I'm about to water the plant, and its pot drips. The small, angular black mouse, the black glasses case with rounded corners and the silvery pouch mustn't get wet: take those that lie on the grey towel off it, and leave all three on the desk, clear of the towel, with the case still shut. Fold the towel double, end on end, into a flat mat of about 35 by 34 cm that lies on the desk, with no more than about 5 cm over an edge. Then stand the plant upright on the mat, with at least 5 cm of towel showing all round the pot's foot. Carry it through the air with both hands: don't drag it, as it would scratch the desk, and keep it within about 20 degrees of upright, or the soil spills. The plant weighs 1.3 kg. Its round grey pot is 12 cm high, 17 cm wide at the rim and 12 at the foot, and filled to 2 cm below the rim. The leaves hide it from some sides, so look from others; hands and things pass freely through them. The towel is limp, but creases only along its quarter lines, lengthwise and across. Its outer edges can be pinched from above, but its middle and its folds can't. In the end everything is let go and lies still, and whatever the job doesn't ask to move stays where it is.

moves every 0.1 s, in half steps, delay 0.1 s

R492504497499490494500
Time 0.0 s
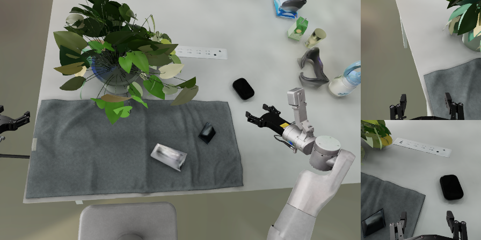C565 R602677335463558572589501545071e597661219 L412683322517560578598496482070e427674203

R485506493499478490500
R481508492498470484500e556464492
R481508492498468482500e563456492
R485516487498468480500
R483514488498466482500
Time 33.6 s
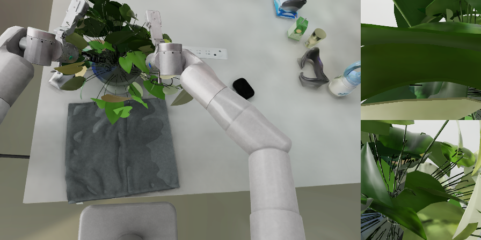C565 R500685376470582548595520526018e570616284 L464685378534579551593481467017e417626270

L496498500500500500483
hold
hold
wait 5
R502478500 L498476500
R502458500 L498456500
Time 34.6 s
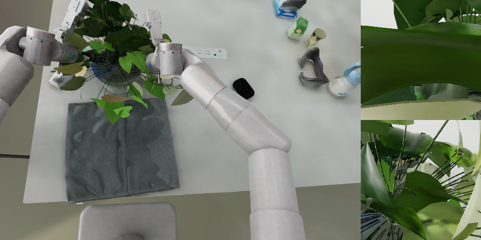C565 R499685375470583547595520526017e571616284 L464685377534580549593481467017e416625269

R504436496 L500434496
R505428487 L503426488
R509444467 L505446465
R511460451 L507464449
R512480438e556520478 L508486437
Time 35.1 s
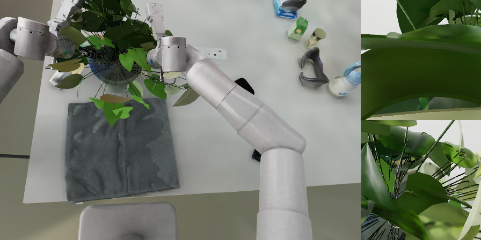C565 R501673367470583548595519525017e578614283 L465672369534580550593481467017e410625266

R512490437e554526476 L508494435e450508461
R510496435 L507500433e450500461
R510496435 L505500433
R512492437 L508498435
R512492437 L508498435
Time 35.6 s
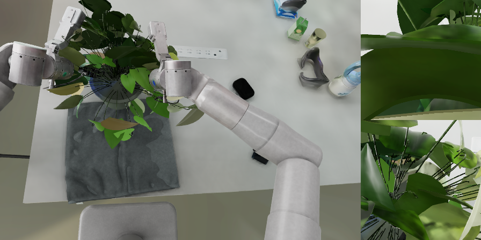C565 R503673350470583547595519526017e590618277 L467672352534580550593481467017e399627256

R512492437 L508498435
R512492437e536518474 L507498433e464494463
R512492437e533518473 L507498433e466490463
R510494435 L505498433
R512494437 L507500433
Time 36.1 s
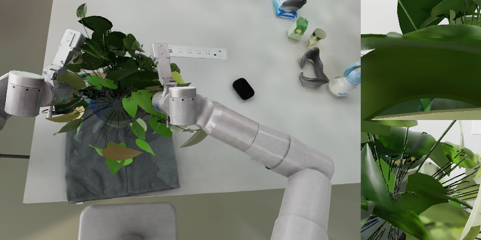C565 R505672333470583548595520526017e598620272 L469671335534579550593481467017e391628247

R512494437 L507500433
R512494437 L507500433
R512496437 L506502435
R508496463 L504502459
R507508473 L501514470
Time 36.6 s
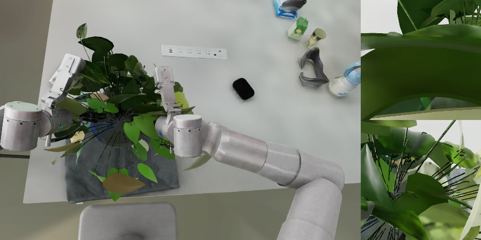C565 R507672318470583547594520526017e604621267 L472671320535579550592481467017e386627240

R507516473e513490493 L501522470
R507520469e513488493 L501526468
R506506483 L500514482
R504508496 L499514494
R502514502 L498520498
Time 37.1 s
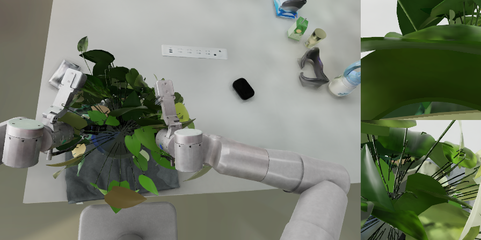C565 R508677312470582548595520526017e606621266 L472676314535579550592481467017e384628237

R502516500 L496522498
R502512500e502488504 L496518498
R502508502e503484506 L496514500e501514492
R503504506 L498512502e503514492
R503506506 L498512502
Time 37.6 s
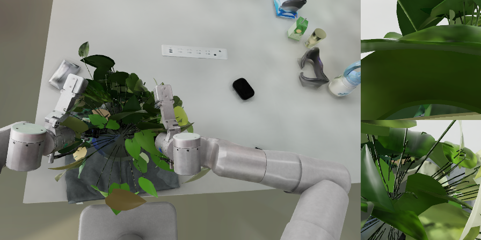C565 R508681311470583547594520526017e606620266 L473680313535579550592481467017e385629235

R502506504 L496512502
R502504504 L496510500
R502500504 L496506502
Re500490504 L496506500
Re500490504 L496504500
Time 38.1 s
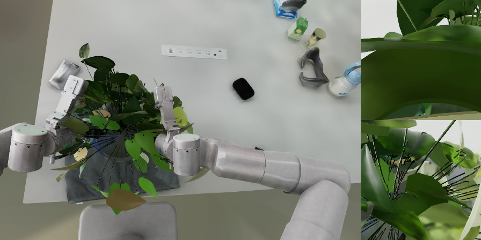C565 R508682312469582548594520526017e606620266 L473681313535579550592481467017e385630235

R502498504 L496504500
L496504500
L496504500
L496504500
L498504500
L498502500
L496502500
L496504500
L498504500
L498502500
R502498502502500500528 L496502500500498500527
R502496502502500500528 L496502500500498500527
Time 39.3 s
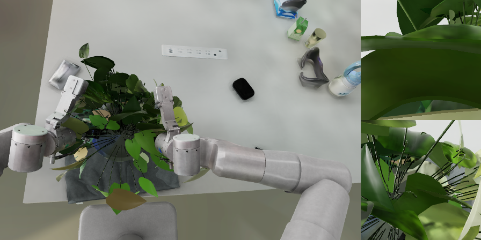C565 R509682312470582548595519526021e606619266 L472681314534579551593481468021e385630235

R498498498500500500522 L502502498500500500522
R493498495500500502505 L508502495500502498506
R495472490 L505476491
R497448488e507470505 L501448490
R510432499e514460501 L488432499
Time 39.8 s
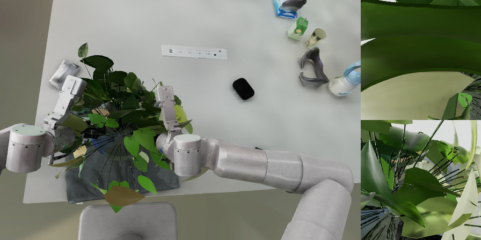C565 R509678311470583548595520525043e608617265 L471677312534580550593480468043e384629234

R521432504 L478434504
R539446510 L461448512
R550458515 L450458519
R556470518 L446472522
R550476517 L452480519
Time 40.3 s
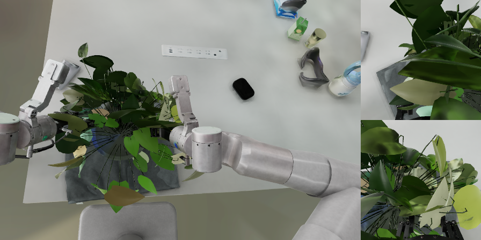C565 R518666312470582548595520526043e614610261 L462666315535579551592481467043e380622231

R541484512 L461484516
R523490508 L477490510
R517492506 L481492508
R517490504 L481492506
R521490506 L479492508
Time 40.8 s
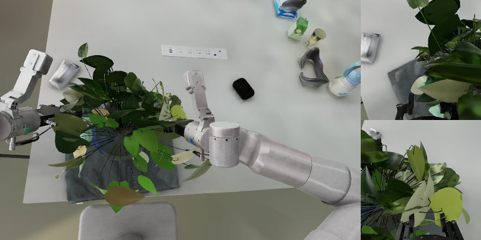C565 R525664314470582549595520526043e619607255 L456663317534579551593481467043e378619228

R517492506 L485492508
R513494505 L486494505
R513494505 L488494505
R513494505 L488494505
R513494505 L488494505
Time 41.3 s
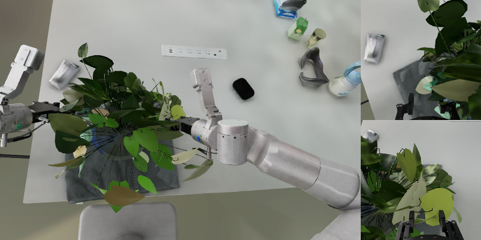C565 R529663315470582549595520526043e621606252 L452662318534579551593481467043e378618226

R508494503 L490494505
R504496502 L494496503
L498496502
hold
hold
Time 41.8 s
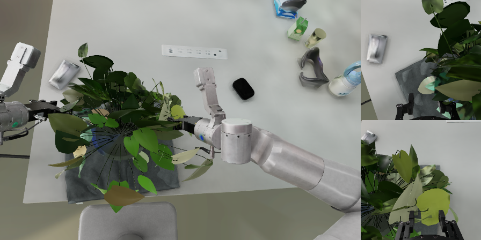C565 R530662316470582549595520525043e622605251 L451662319534579551593481468043e378618226

hold
hold
hold
hold
hold
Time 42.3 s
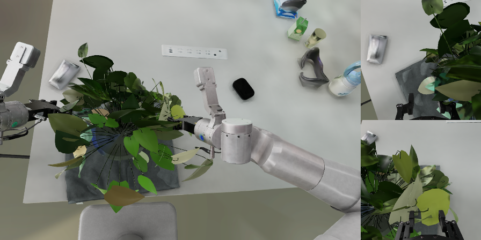C565 R530662316470582549595520525043e622605251 L451662319534579551593481467043e378618226

hold
hold
hold
hold
hold
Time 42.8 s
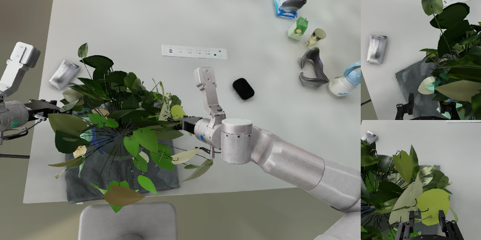C565 R530662316470582549595520525043e622605251 L451662319534579551593481467043e378618226

done
